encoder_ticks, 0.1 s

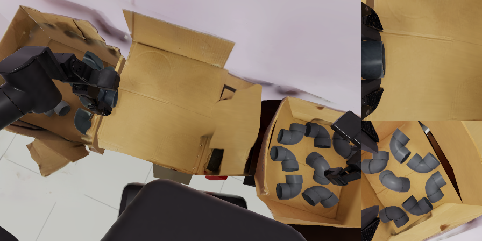R joints -103 -94 107 -140 -68 83 6, 269 -410 179, 12 -9 -99, 74 -66 15, 82. L joints -49 68 -68 -106 4 25 -63, 401 285 91, 0 -28 -96, -99 10 -3, 58. Camera 161 28 864, 24 3 -97, 11 -99 0
876,975,3266,454,1269,2991,2116,82,1488,2818,1278,840,2096,2332,1328,58

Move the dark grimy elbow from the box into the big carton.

876,975,3266,454,1269,2991,2116,82,1482,2827,1283,907,2102,2282,1315,16
